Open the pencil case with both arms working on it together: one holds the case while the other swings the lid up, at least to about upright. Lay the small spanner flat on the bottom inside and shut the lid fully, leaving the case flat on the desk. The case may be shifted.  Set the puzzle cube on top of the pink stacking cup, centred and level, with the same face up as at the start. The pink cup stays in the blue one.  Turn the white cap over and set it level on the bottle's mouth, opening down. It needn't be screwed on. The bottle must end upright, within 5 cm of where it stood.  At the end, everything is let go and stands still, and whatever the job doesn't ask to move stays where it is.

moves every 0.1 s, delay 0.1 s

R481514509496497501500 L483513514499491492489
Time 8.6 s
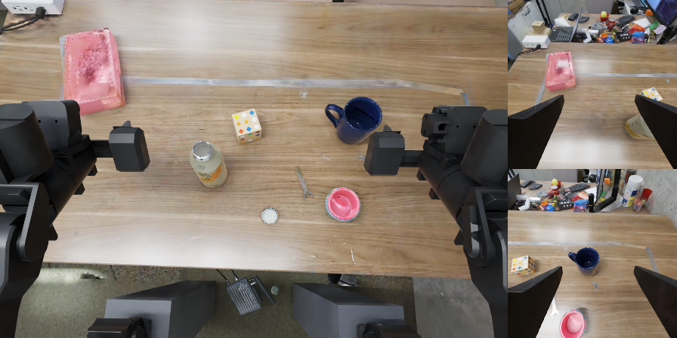C574 R563624305502564577600498499087 L438624306501563578600499500086

R461527518493494503500 L466526528498481484489
R451534523491493504500 L457532534498477479487
R452533523491494504500 L459531534499478479494
R452531524489496505500 L458531534500479480486
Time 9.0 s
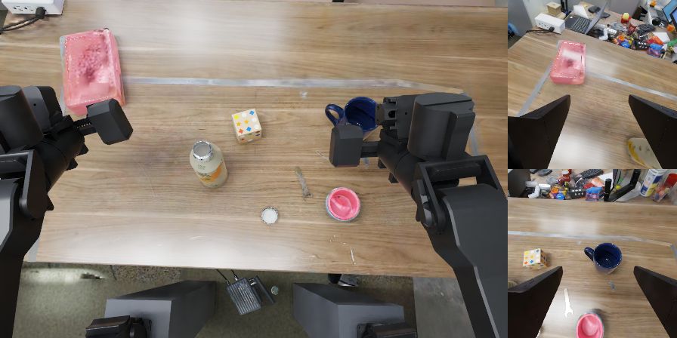C574 R548635311494571570600502507087 L425634317494565576595479525064

R452530524488498506500 L458530534500480480500
R452529525487500507500 L457528533501481481489
R452530524485501507500 L457528533501482481500
R451530523487501504500 L456529533501482481491
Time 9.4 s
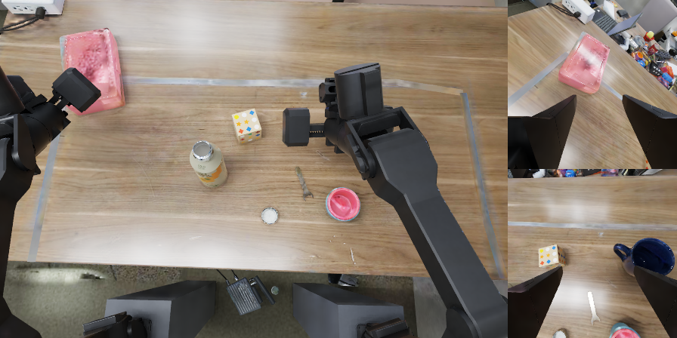C574 R529648322487581556599511508087 L408646330490568573575457550051

R451530523490500500500 L456529533500482481500
R451531522494499496500 L458529533501483480494
R452532520496498492500 L460530534502483479500
R452532520498497490500 L461532535502483478500
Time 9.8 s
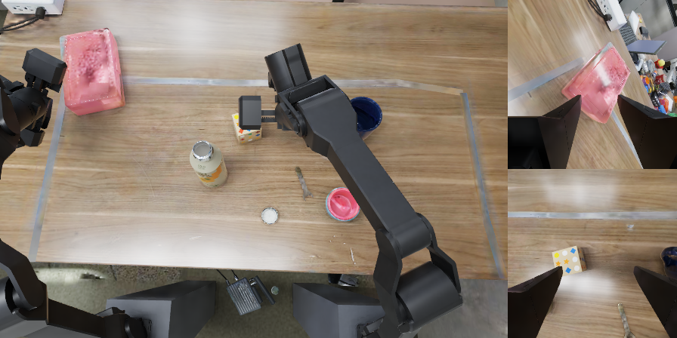C574 R510662330488589545599510507087 L391659344490570570546441566044

R453532520499497489500 L462532536502483477500
R472518512500498494500 L463533536502483475500
R491505504 L465533537502483474500
R501498501 L479519522501490484500
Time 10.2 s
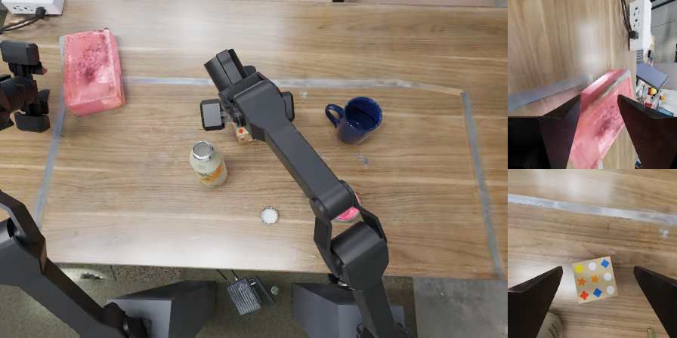C574 R495673336496590542599499511087 L376673358495572570508431572044

R500498501 L494506507500497495500
hold
hold
hold
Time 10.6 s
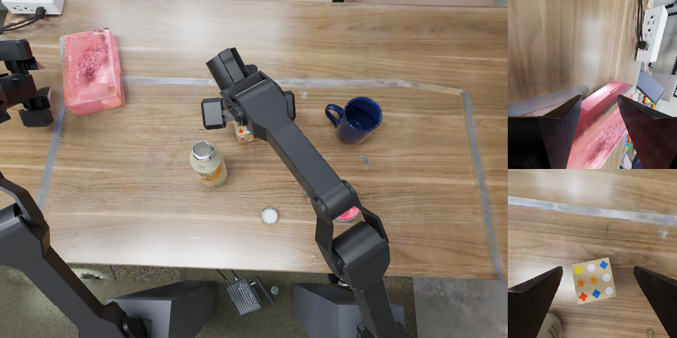C574 R495672336496590543599499510087 L373676362497572569497431572044

R500498501
hold
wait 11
R496512500497498499500 L501510512
R493524501493496499500 L502521524
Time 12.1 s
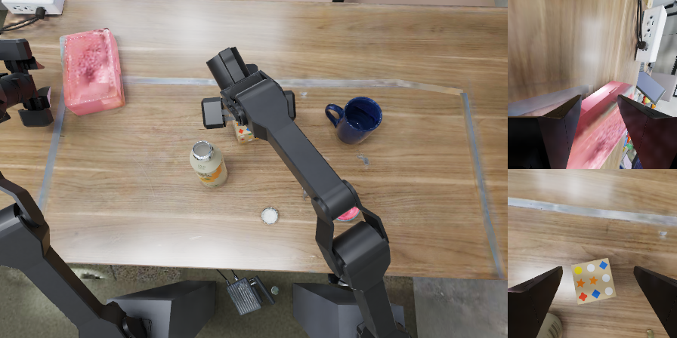C574 R495672337496590543599499510087 L372676363497572569497430572044

R495529500492495499500 L509521523501500500500
R497528498493495499500 L516516517
R499522498497497499500 L520508511500501500500
R500519499 L524502509500503500500
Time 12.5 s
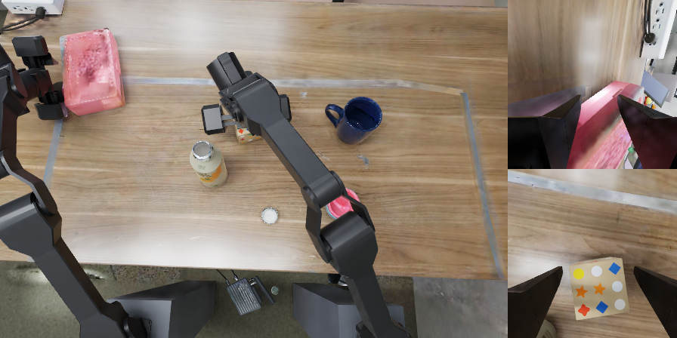C574 R494683336496594534599499516087 L377683370497571570497430571044

R500511500 L533502509500504500500
R500504500 L538501511500505500500
R499500500500500501494 L542501511500505499500
R500500499500500500494 L543501511500505500500
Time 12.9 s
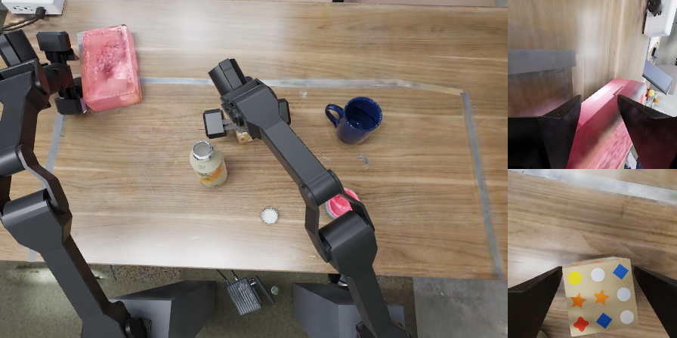C574 R494687336495594534599499517084 L390684374501571570501430571043

R499501499500500500488 L542502509500505500500
R499500500500500500488 L543501508500505500500
R500500500500500500488 L543500507500505500500
R500500500500500500488 L542501507500505499500
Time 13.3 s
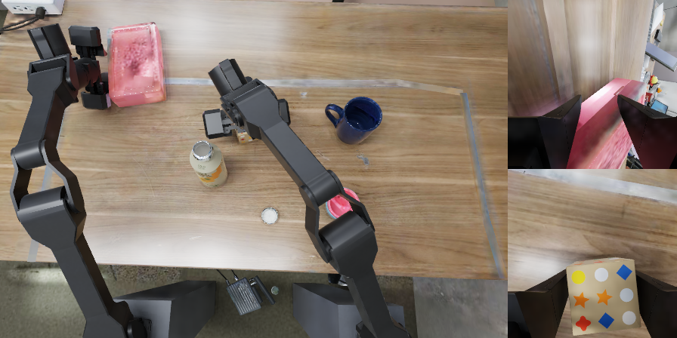C574 R494687336495594534599499517062 L406684377505571570506430571043

R501501500500500500488 L543501507500505499500
R500500500500500500488 L540501505500504500500
R500501500499500500494 L534501504499504500500
R499500500499500500494 L527500503500503500500
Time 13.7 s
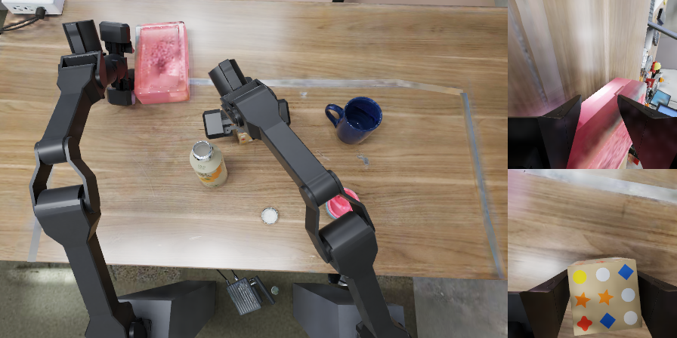C574 R494687336495594533599499517056 L423684379510571569510430571043

R500500500500500500494 L513501501
R500499501501500500504 L505502500
hold
hold
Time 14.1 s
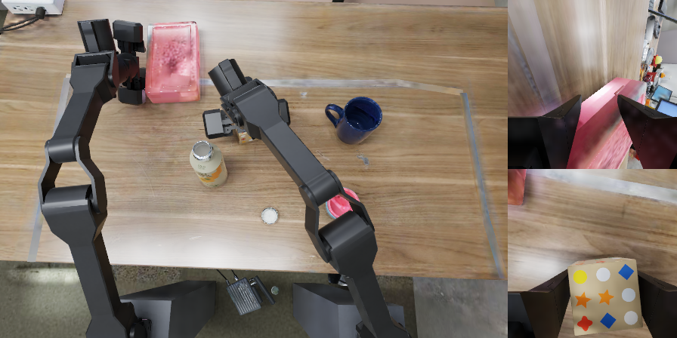C574 R494687336495594533599499517055 L428684380512571569512430570043

hold
hold
R506490497499502501500 L512501501499502500500
R512479495497504501500 L522501502499503500500
R526477480492515503500 L533500502500504500500
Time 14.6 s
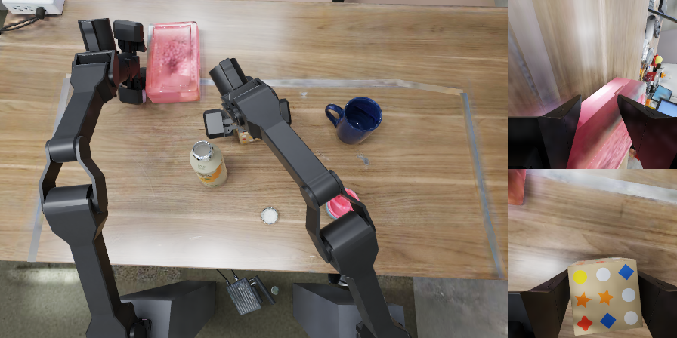C574 R495685335495594532599499516055 L430684380512571569512430570043

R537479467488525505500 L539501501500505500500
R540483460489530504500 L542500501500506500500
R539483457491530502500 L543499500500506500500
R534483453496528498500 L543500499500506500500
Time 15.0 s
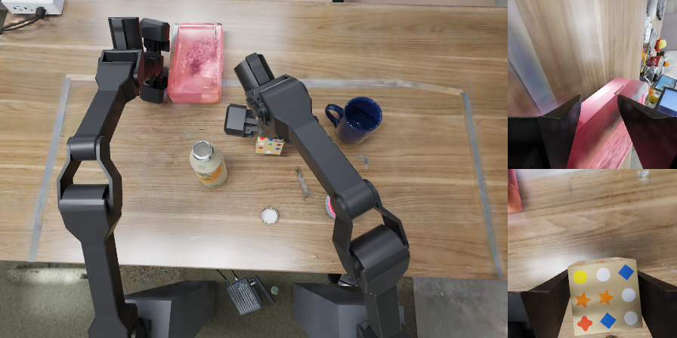C574 R509676322499598521598504482055 L446684381517571568518430569043

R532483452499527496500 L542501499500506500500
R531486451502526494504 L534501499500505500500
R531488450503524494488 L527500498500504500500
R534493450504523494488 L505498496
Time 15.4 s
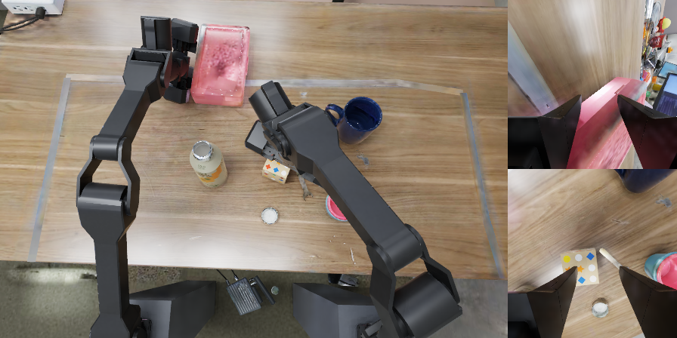C574 R521668303512597519585499447044 L461684380523571566523430567043

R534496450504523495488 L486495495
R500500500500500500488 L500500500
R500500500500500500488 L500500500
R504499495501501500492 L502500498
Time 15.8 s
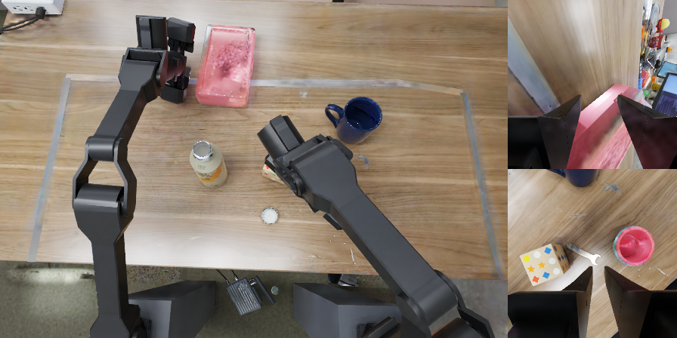C574 R528666293520596520575498433013 L460683379523571566523430567043

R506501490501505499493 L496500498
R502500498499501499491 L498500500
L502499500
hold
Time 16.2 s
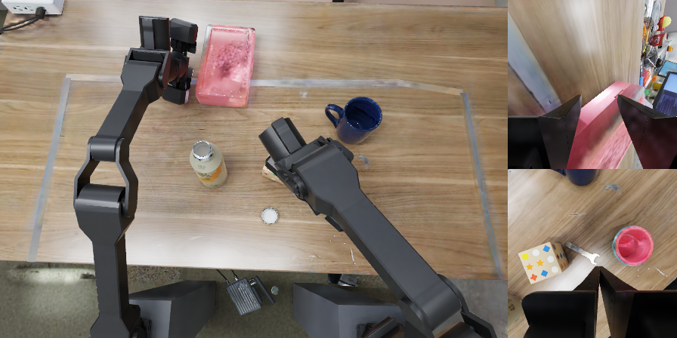C574 R530666291521596519573497431000 L460683379523571566523430568043

hold
hold
hold
hold
R489504509498493502540
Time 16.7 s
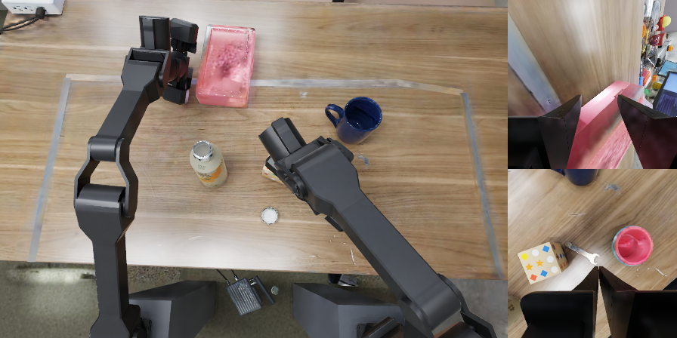C574 R530666291521596519573497431001 L460683379523571566523430568043

R479506517496487503540
R474508522495483503540
R473508522496483504540
R474508522496483504536
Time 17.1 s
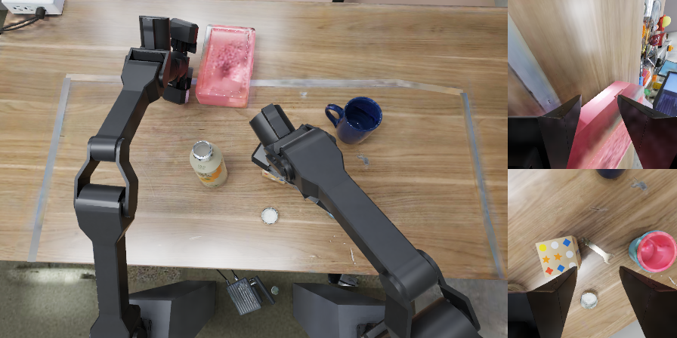C574 R522669297515597517583497445059 L460683379523571566523430568043

R473508522496483504519
R484504513498490502500
R494500505500496501500
hold
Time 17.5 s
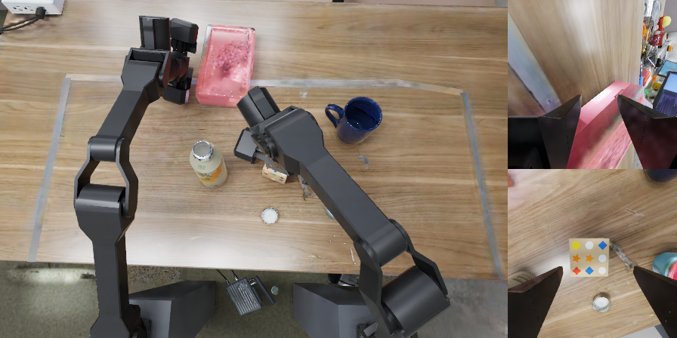C574 R514672304508599514592498461086 L460683379523571566523430568043

hold
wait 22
R497513503
R493524508
R496529509
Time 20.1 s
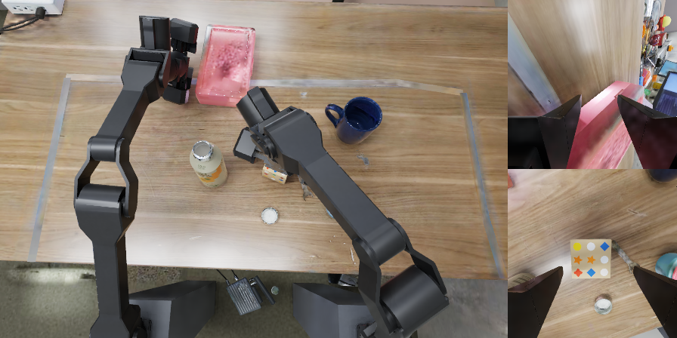C574 R514675305508599515592499461085 L460683379523571566523430568043

R500525508
R503521505
R501518502
R500510500500500500494
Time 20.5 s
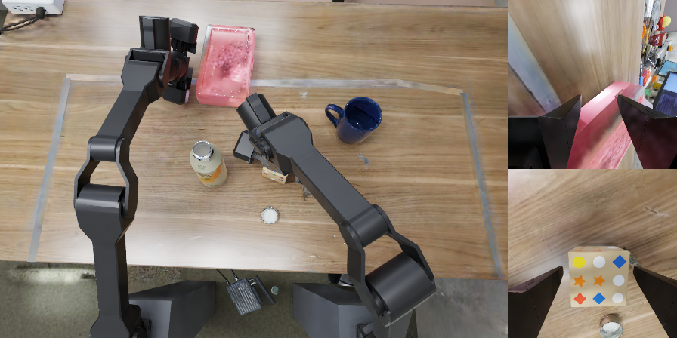C574 R513684307508599515592499460085 L460683379523571566523430568043

R500503500500500500494
R500500500500500500488
R500500500500500500488
R500500500500500500494
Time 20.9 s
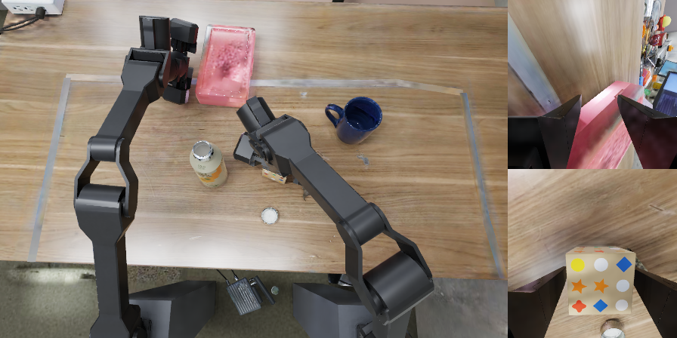C574 R513686307508599515592499461066 L460683379523571566523430568043

R500500500500500500488
R500500500500500500488
R500500500500500500488
R500500500500500500488
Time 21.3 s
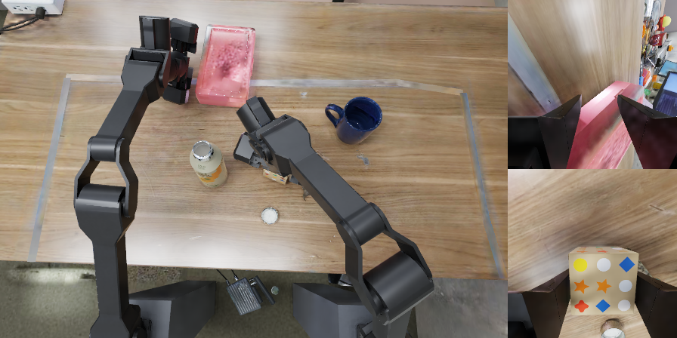C574 R513686307508599515592499461054 L460683379523571566523430568043

R500500500500500500488
R500499500500500500488
R500500500500500500494
R500500500500500500494
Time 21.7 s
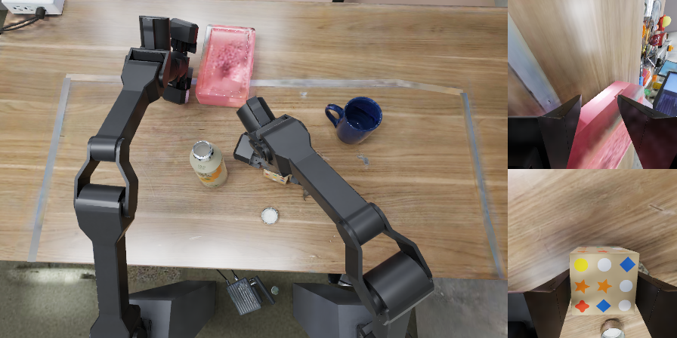C574 R513686307508599515592499461053 L460683379523571566523430568043

R500500500500500500494
R503485496500501501504
R505470492500503501500
R518468475500509501500
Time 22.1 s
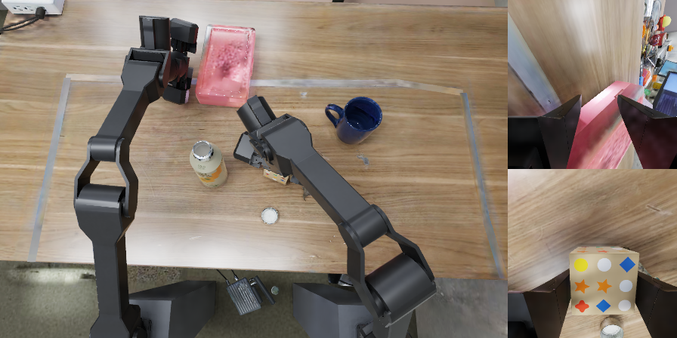C574 R514683307507599515592499460053 L460683379523571566523430568043

R531474457499515501500
R536479449499518500500
R536478449499518499500
R538482449500520499500
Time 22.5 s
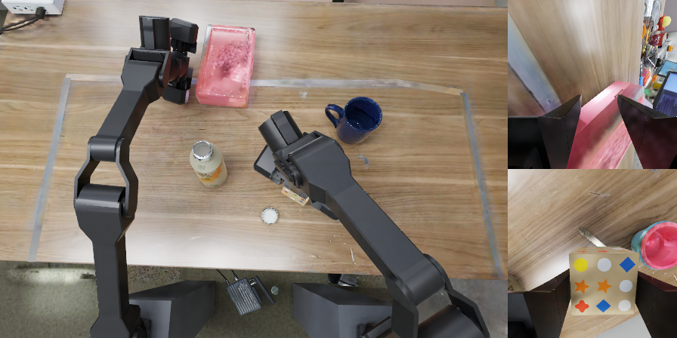C574 R525671290510599512582499443053 L460683379523571566523430568043

R539484449500523500500
R525492469500514500500
R509498489500505500500
hold
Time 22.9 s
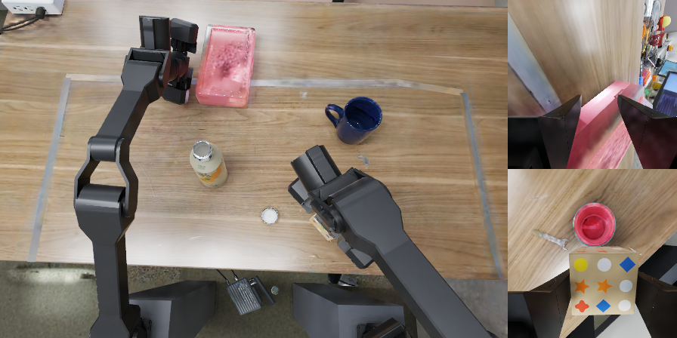C574 R537666274513599510566499425053 L460683379523571566523430568043

hold
hold
hold
R512502511
R525504522
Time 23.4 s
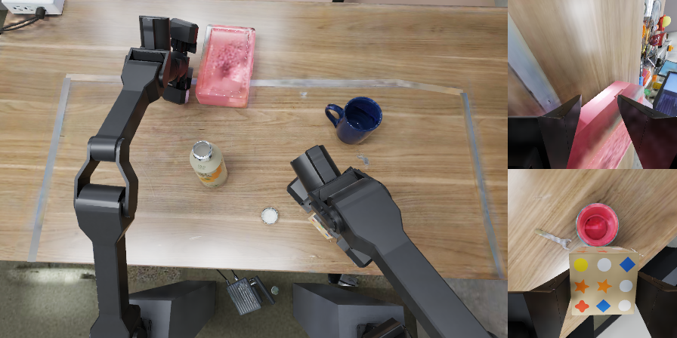C574 R537666275513599510566499425053 L460683379523571566523430568043

R529507526
R525510524
R514513514
R504514505
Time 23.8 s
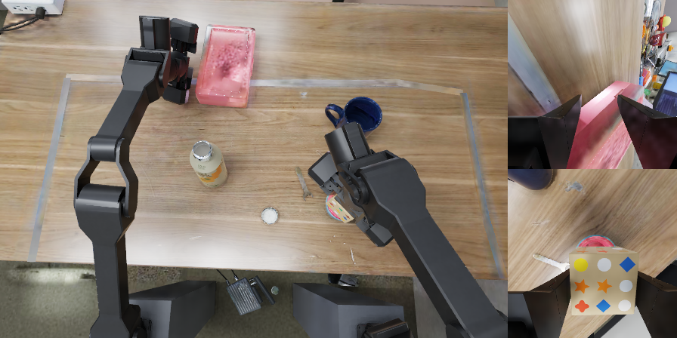C574 R547669284513599510567499425053 L460683379523571566523430568043

R499512500
R500509500
R500504500
R500502500
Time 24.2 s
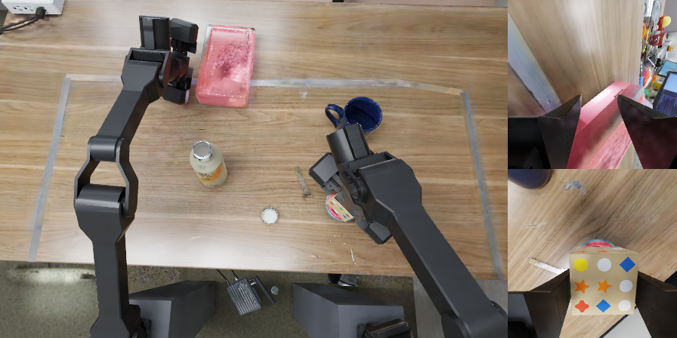C574 R548673284513599510567499426053 L460683379523571566523430568043

R499501500500499500530
R500500500500500500530
R500501500500500500521
hold
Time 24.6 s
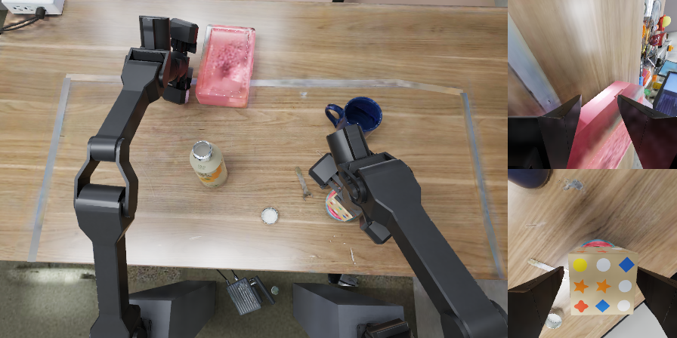C574 R548673284513599510567499426083 L460683379523571566523430568043

R499481499 L492498494504505506507
R498461498 L483494488508510511507
R491454507500499501494 L483495483512516518515
R484459516499497502494 L487496482514518521510
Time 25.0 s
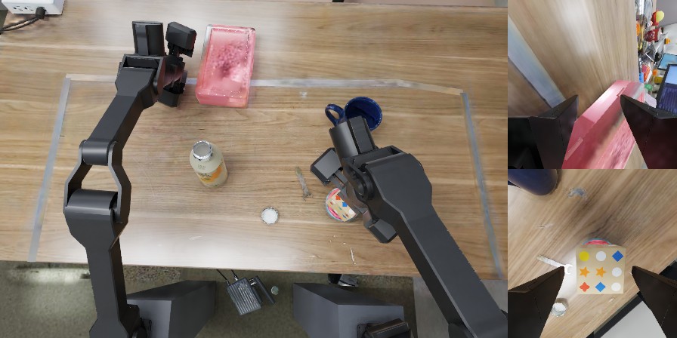C574 R547664285513599510567499426080 L456682376523569569536428560052

R472474535500496504488 L490499479515519523515
R465486546500496505491 L487500477515519524507
R463502553504498507488 L484501474515518525512
R464511554508500508496 L483502473515518526506
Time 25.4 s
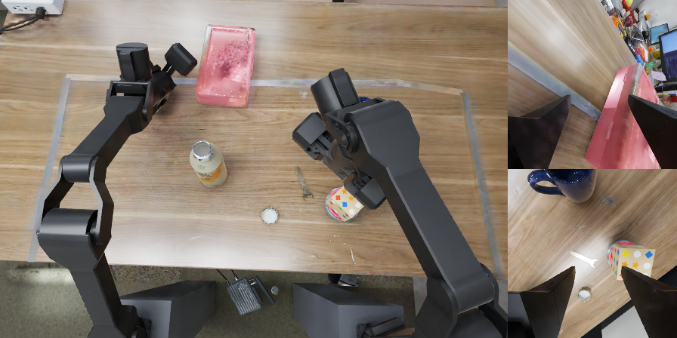C574 R536655299507599511570503429059 L451680367524561576570435530070

R466520554511502509488 L486503474514517525509
R467523553512503510500 L489503477514517525500
R468525553512503512500 L495503482514518525500
R468526553512503513495 L500503487514519524500
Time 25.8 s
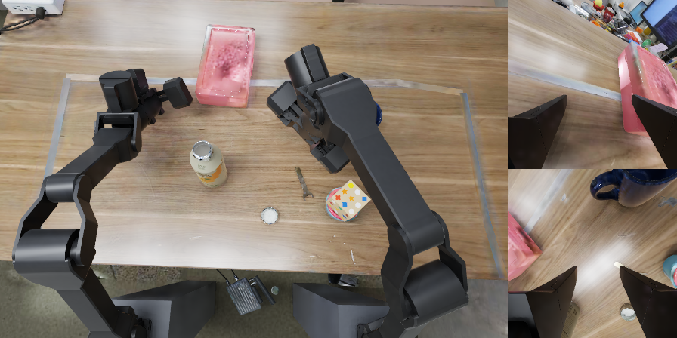C574 R523664321495597525567522429050 L446681357525553581592460497079

R470524554512501516495 L504503491515519524500
R470523554511499519500 L506503492515518524500
R473522556510493524500 L504501496509510515500
R473521557510488527500 L501501499503503505500
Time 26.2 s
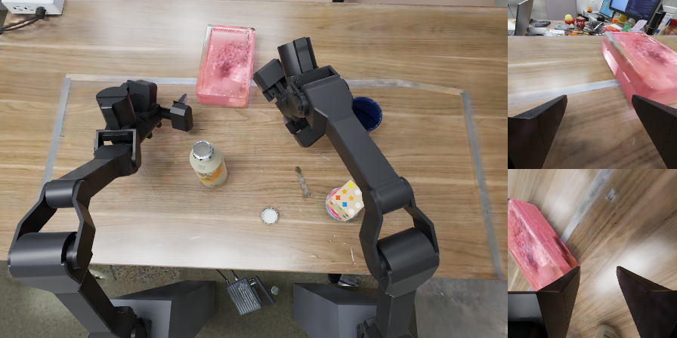C574 R511675342473588540558548434043 L448682354532545583594493467079

R486512535507492517500
R495504511502497505500
hold
hold
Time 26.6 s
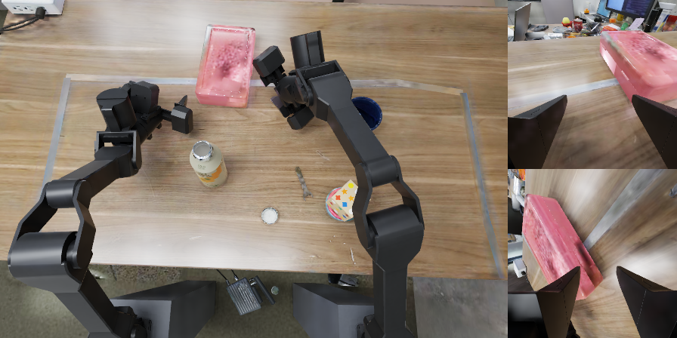C574 R506679354454578543553563443043 L448682354532544584594495466079

hold
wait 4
R494509501500501501500 L506510508
R487518502500502502500 L511521515
R485518502 L514519513
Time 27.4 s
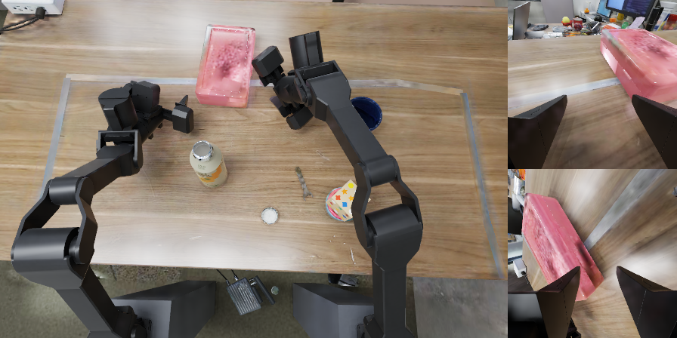C574 R505681354453577543552563443043 L449685355532544584594495466079

R485513502 L513510509
R487503502500501501500 L508503504
R489501502 L503499502
R492493501
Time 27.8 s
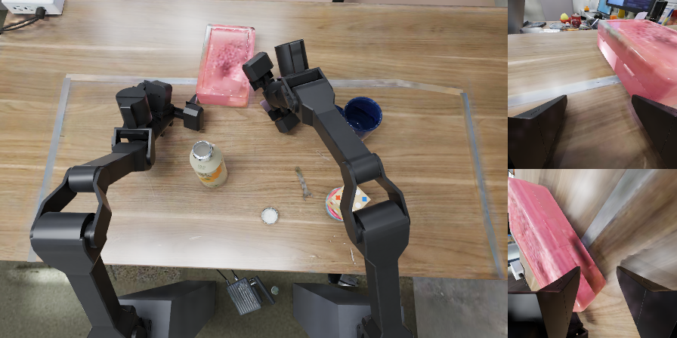C574 R500686355454577544550564441043 L452689358531545584594496467079

R494486500
R495481500501499501500 L503499500
R493479500502499502500 L503500500
R490481500509501510500 L502500500
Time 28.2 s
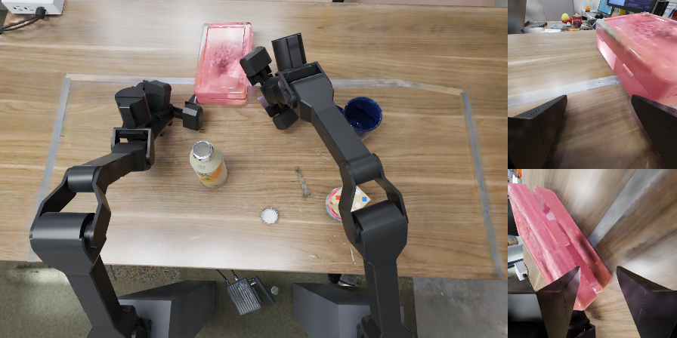C574 R499681356454577545549564441043 L452689359531545584594496467079

R487484501516502517500
R485485502519502521500
R484484502520502521500
R485483501520502520500
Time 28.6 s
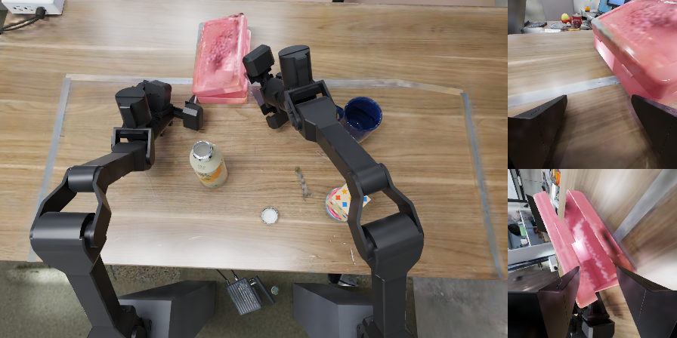C574 R495674357441553561531584456043 L452689359531545584594496467079

R486482501521501520500
R486479501518498511500 L500500499
R485477500515497502500
R480474500513494491500 L499502498
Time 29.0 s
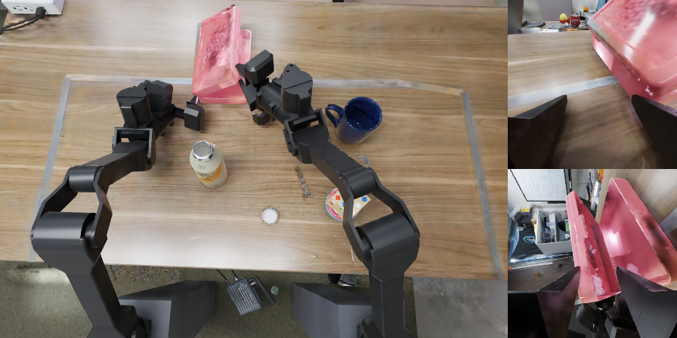C574 R489667358433522571512597481043 L453689358532545584594495466079

R474474499512492485500 L499503497
R469475500512491481500 L499502497
R465479499513490480500 L499501499
R463485499513490480500
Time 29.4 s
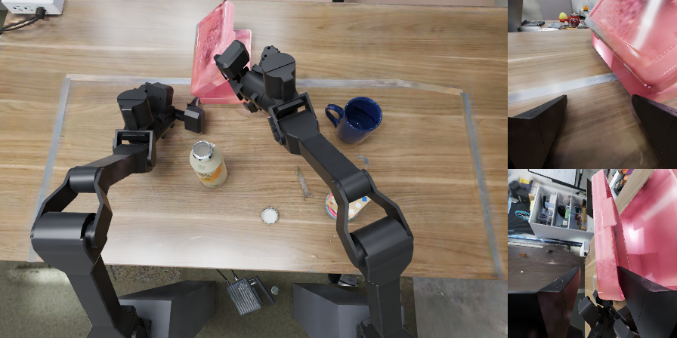C574 R478657358430526566533594499043 L453690357532545583594495466079

R462489500514489481500
R465493500511490484500
R469495500510492487500
R476497501506496493500
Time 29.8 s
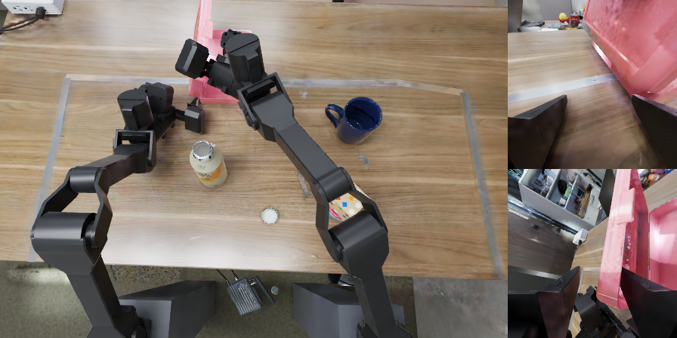C574 R464654358427533560554581520043 L453690357532545584594495466079

R479498502502499498500
R504494493 L496499490
R527488484500500499500 L492499479
R542497475500500493500 L490479474495496507493
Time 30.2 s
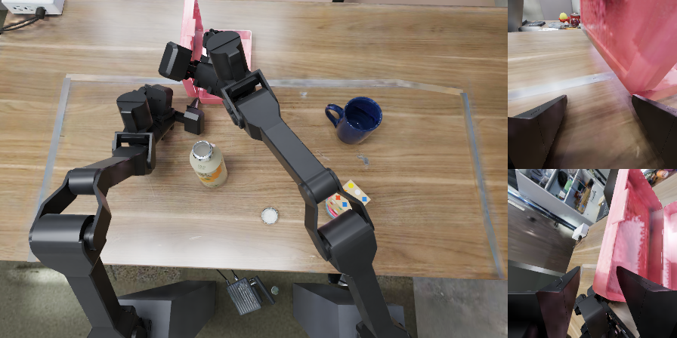C574 R460653356428535559557579523043 L453690355532545584594495467079

R546503470501500487500 L489458475490491513493
R546512465500499483495 L487447477491491515492
R547514464499498481495 L485449478494493514500
R547517463498497480495 L490446481492494511494
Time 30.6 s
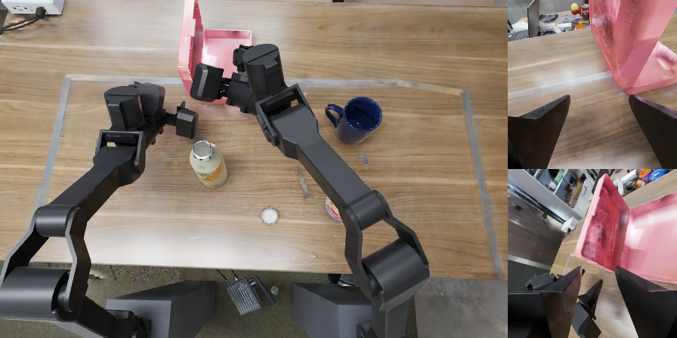C574 R478653344434547558570568525037 L448674345516557581597508475067

R546520463497497478500 L495447481488493510500
R544525464495496476495 L504450484485493510500
R543528463494495474500 L511458486482493510500
R542530463493492473500 L508476492488496506500
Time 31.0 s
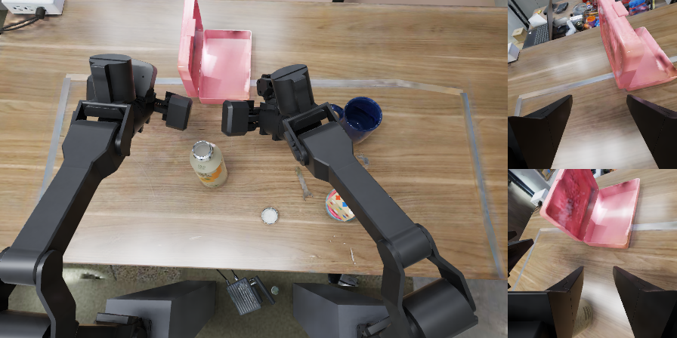C574 R497661329449569551586545526033 L447653339500571571596519480066

R542531463493490473500 L503492497496499502500
R543528464493489475500
R544528464493489477500
R544527464492488479500
